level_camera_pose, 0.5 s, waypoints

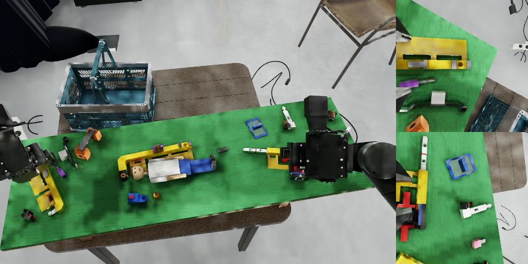R 249 712 404, -3 85 53, 100 3 0, 34. L -408 717 356, -20 94 28, 82 0 57, 58. Camera 937, 0 84 55, 100 0 0
R562678351497585553600503500034 L398679339480594528582500557058

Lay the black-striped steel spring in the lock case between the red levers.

R550677354462566565589506545049
